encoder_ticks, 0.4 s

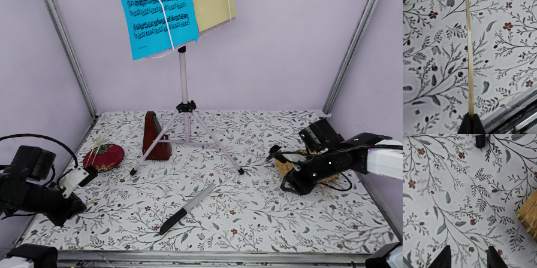R joints 30 72 49 -41 -9 -14, 240 -233 114, 30 33 -89, 71 -70 -2, 34. L joints -7 39 36 -64 12 25, 152 347 119, 37 -24 -90, -57 -82 -1, 4. Camera -177 8 663, 76 2 -65, 2 -100 -2
2384,2870,2602,1581,1951,1891,34,1969,2495,2459,1324,2181,2336,4

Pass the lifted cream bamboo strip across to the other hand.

2451,2936,2712,1549,1868,1778,35,1808,2590,2535,1330,2199,2367,0
